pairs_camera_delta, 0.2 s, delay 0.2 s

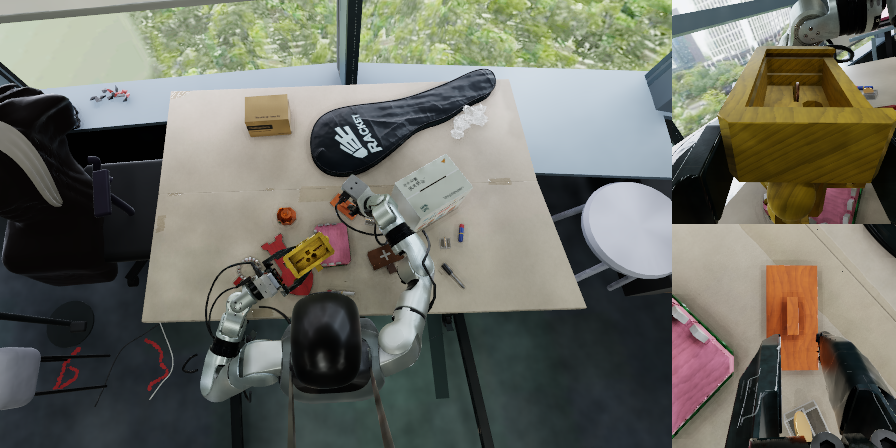R 47 -56 1064, -45 -6 89, 63 -73 27, 21. L -86 87 879, 82 -57 6, 57 82 6, 62. Camera 1039, 0 -33 -94

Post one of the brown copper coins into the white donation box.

R: position x=-1 y=-1 z=-3 rotation rx=-0.1 ry=-1.0 rz=+0.6 grip=+1 | L: position x=+0 y=+0 z=+0 grip=-41
